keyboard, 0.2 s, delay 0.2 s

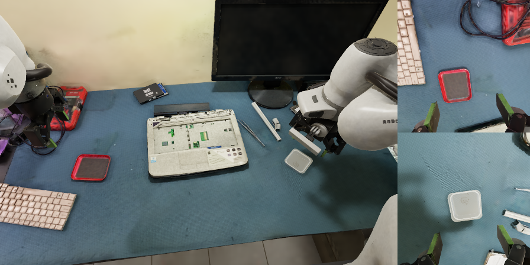R 322 633 404, -1 100 1, -74 -1 68, 86. L -384 576 408, 0 100 0, 4 0 100, 88. Camera 723, 0 81 58, 100 0 0

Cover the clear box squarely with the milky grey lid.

R> d1 r4 w1 x1
